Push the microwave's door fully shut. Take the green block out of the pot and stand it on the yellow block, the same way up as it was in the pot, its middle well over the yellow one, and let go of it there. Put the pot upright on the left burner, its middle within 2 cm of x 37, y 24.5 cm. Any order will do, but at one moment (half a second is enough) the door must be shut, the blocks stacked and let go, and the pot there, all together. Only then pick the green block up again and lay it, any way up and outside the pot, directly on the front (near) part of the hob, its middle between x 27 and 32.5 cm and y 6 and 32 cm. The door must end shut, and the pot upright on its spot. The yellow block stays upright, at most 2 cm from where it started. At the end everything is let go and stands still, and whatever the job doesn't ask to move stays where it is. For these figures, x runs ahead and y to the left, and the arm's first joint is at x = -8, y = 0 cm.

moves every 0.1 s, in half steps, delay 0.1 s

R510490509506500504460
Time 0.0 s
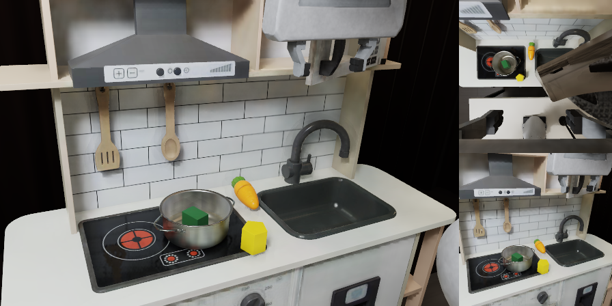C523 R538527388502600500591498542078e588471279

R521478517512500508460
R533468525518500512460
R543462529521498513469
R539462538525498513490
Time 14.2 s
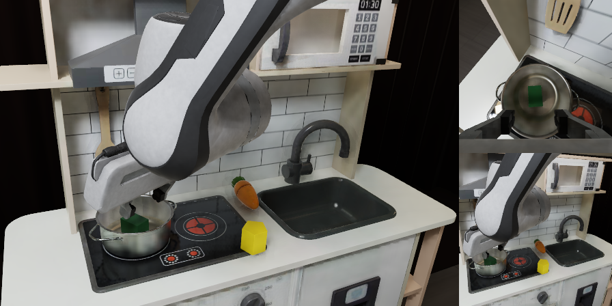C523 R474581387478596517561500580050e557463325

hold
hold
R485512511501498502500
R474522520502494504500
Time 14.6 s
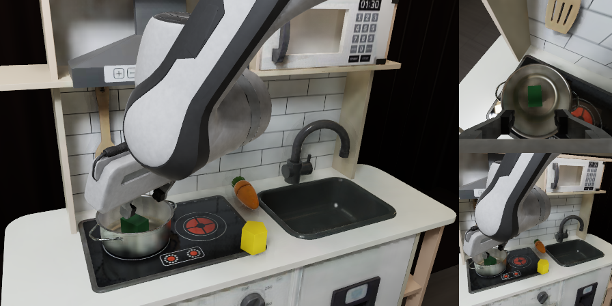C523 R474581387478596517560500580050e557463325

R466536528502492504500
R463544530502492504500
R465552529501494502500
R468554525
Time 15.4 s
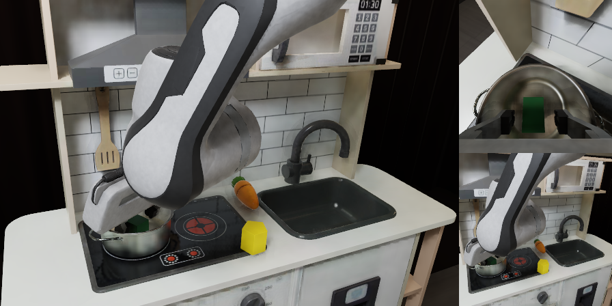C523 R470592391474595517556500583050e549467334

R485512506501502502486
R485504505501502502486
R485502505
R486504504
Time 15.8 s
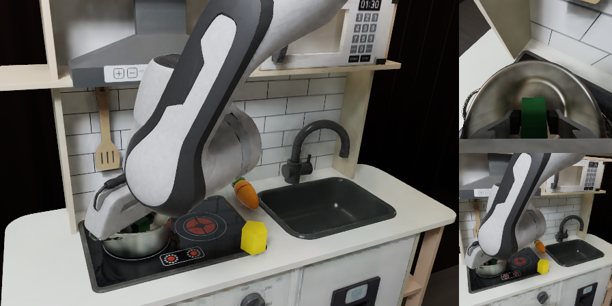C523 R470593391474595517556500583033e547468336

R486504504
R486504504
R490504502
R494504501500502500480
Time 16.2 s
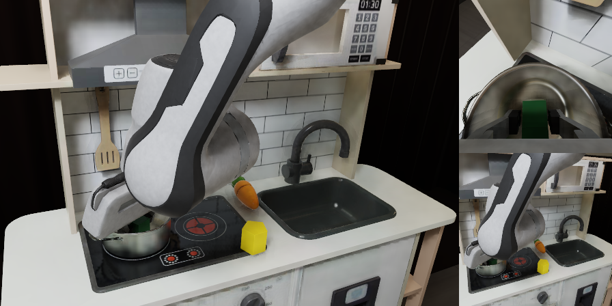C523 R469593391474595517556500583034e547468336

R496502502500500500480
R500500500500500500490
R502500499499500498490
R502500499499500498490
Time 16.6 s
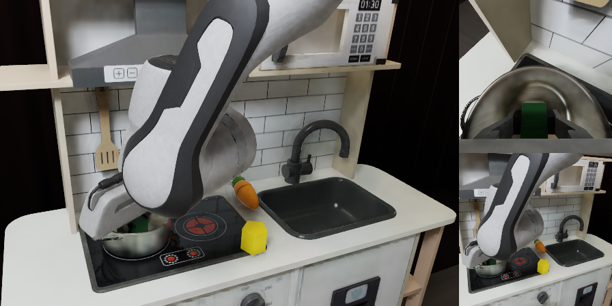C523 R468594391474595517556500583026e546469337

R505472498
R509444496
R527410492
R543384489
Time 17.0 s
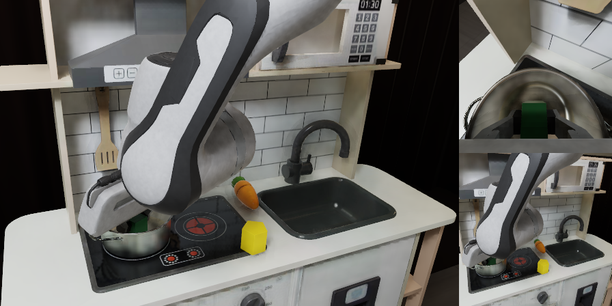C523 R468592392474595517557501582026e548468335

R576402488
R603434485
R623468481
R606488482
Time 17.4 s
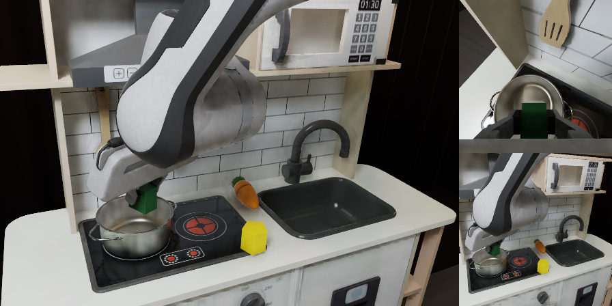C523 R476579392473595518558501582026e557463325

R606494482
R606492483
R614492485
R594490485
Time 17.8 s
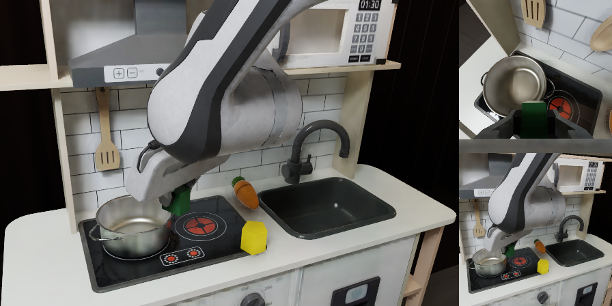C523 R487580392475595517558501582026e562462320

R595492482
R593494478
R593496478
R586496477
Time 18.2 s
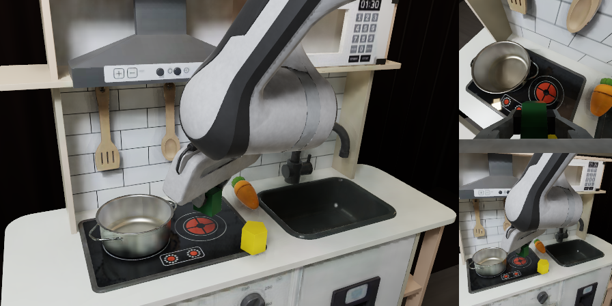C523 R499580393475595518558500582026e568461316

R573498476
R561500475
R551500477
R543502479
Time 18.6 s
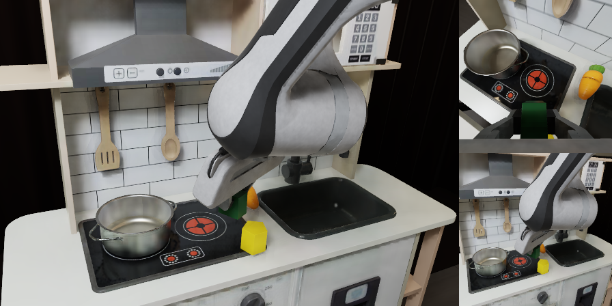C523 R509581392476595518558500582026e573461313

R537500479
R533500481
R531500482
R531500482
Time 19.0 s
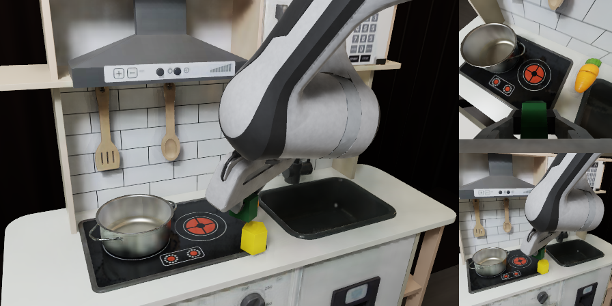C523 R512581392476595517558500582026e574461312

R529500483
R522498481
R519498483
R514496483
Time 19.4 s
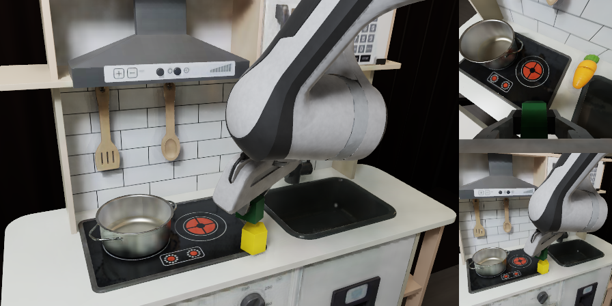C523 R514582391476596517558500582026e575461311

R512496484
R512496484
R512498484
R511498486
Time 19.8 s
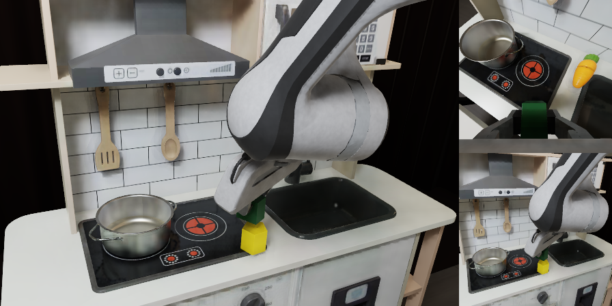C523 R515582391475595517557500582026e576461310

R509496490
R504496494
hold
hold
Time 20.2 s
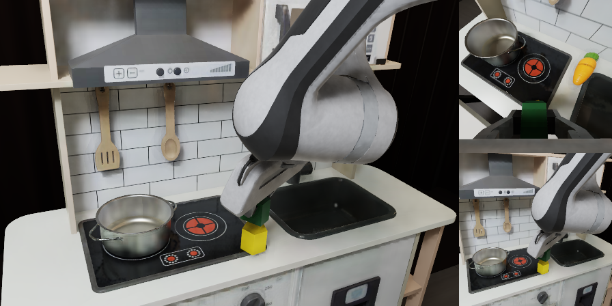C523 R516581389474595517556500583026e578462308

hold
R498504501
R498504501
R498504501
R499504503
R499504503
R499504503
R499502503
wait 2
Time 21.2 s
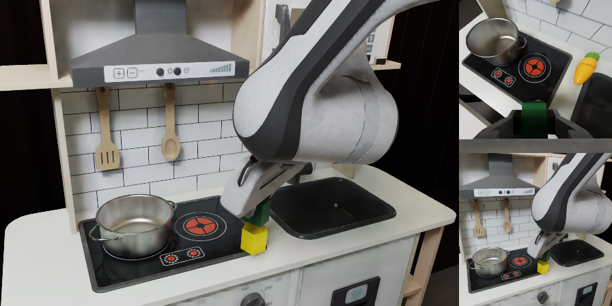C523 R516581389474595517556500583026e578462308

R498500505
R498498505
R498498505
R499498503
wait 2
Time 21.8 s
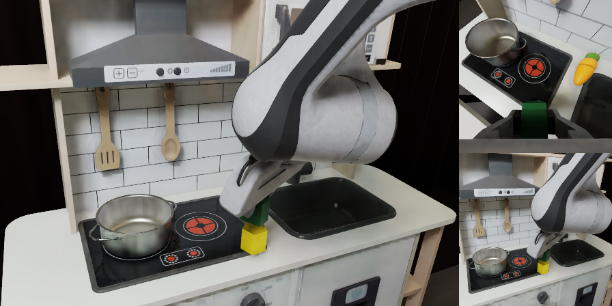C523 R516581389474595517556500583026e578462308

hold
R503506501500500500509
R503514501
R503520501
R503524501
R499518503
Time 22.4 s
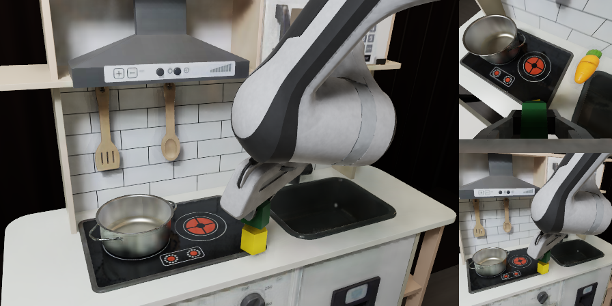C523 R517583389475596516557501582026e577461310

R496512502
R496506502503498503530
R496502502503498503530
R496502502503498503517
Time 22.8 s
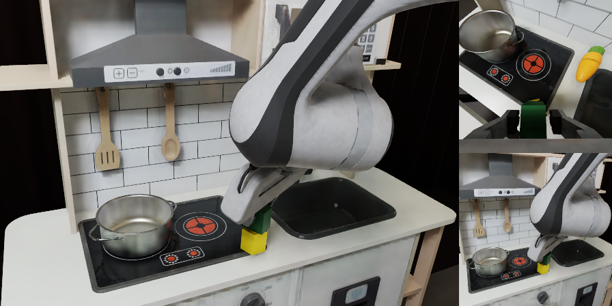C523 R517584389475596516557501582047e576461311

hold
hold
hold
R506486495497500493500
